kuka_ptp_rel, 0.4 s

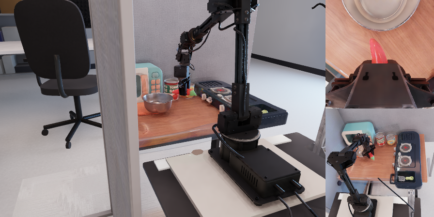R joints 2 9 17 0 63 -47, 311 10 100, 0 1 -100, 74 -68 0, 22. Camera -435 338 366, 88 -29 -38, -31 -95 0

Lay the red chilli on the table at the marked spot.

PTP_REL {A1 -3.33, A2 6.56, A3 3.46, A4 0.09, A5 -10.54, A6 -5.84}
GRIP(0.0)
